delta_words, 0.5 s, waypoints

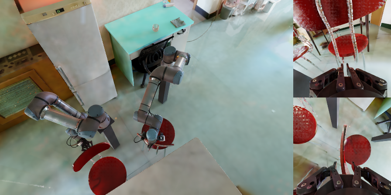R 55 1503 448, 7 99 11, 46 -13 88, 56. L -535 1758 434, 64 59 -50, -74 27 -62, 13. Camera 1455, 0 86 51, 100 0 0

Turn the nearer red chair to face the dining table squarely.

R left 55 down 17 away 26 cw 1 close 39 L right 0 close 1
